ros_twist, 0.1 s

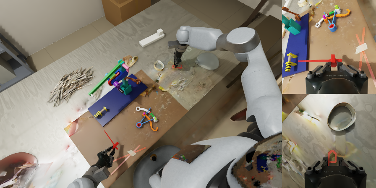R 565 -464 43, -1 -1 -100, 87 -50 0, 25. L 298 210 83, 39 -55 -74, -90 -6 -43, 17. Camera 138 129 960, 36 -24 -90, -55 -83 0

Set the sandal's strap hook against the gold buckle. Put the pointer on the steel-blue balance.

right_twist: {linear: {x: 0.000, y: 0.000, z: 0.000}, angular: {x: 0.00, y: 0.00, z: 0.00}}
right_gripper: {position: 0.000}
left_twist: {linear: {x: 0.036, y: -0.088, z: 0.030}, angular: {x: 0.51, y: -0.24, z: -0.43}}
left_gripper: {position: 0.000}
